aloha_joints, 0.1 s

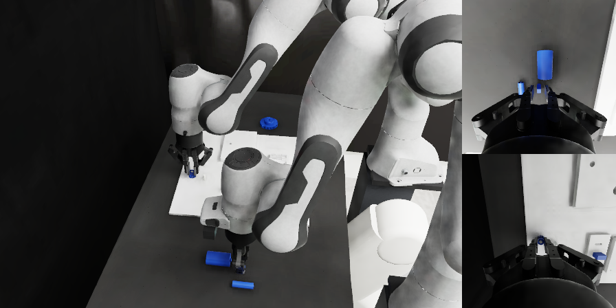R joints 20 33 -8 -113 8 146 51, 597 -114 37, 0 0 -100, -100 -3 0, 15. L joints -16 12 7 -153 -5 165 -50, 410 190 33, 0 -1 -100, 1 -100 1, 26. Camera 345 798 880, 11 -76 -64, -99 -15 0
[-0.279, 0.209, 0.114, -2.666, -0.095, 2.872, -0.868, 0.31, 0.350, 0.583, -0.132, -1.971, 0.132, 2.551, 0.888, 0.17]

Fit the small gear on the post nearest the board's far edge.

[-0.279, 0.209, 0.114, -2.666, -0.095, 2.872, -0.868, 0.28, 0.350, 0.583, -0.132, -1.971, 0.132, 2.551, 0.887, 0.03]
